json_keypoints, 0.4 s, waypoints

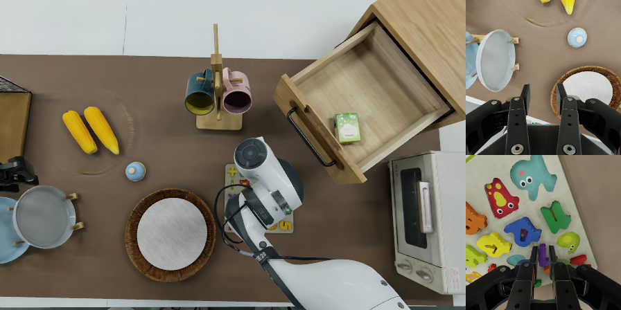R 520 -130 24, -12 -23 -96, 88 -47 0, 17. L 496 408 351, -10 0 -100, 36 -93 -4, 35. Camera 481 -15 859, 15 0 -99, 1 -100 0
{"right": {"points": [534.3, -102.4, 140.2, 503.3, -121.8, 24.4, 535.9, -139.0, 24.4]}, "left": {"points": [508.2, 407.7, 470.5, 506.2, 382.1, 350.0, 486.4, 433.8, 352.1]}}

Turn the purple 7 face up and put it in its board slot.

{"right": {"points": [523.6, -122.5, 154.5, 499.1, -129.4, 35.8, 531.6, -146.5, 35.8]}, "left": {"points": [507.9, 408.4, 470.3, 506.1, 381.9, 350.0, 485.4, 433.9, 351.9]}}
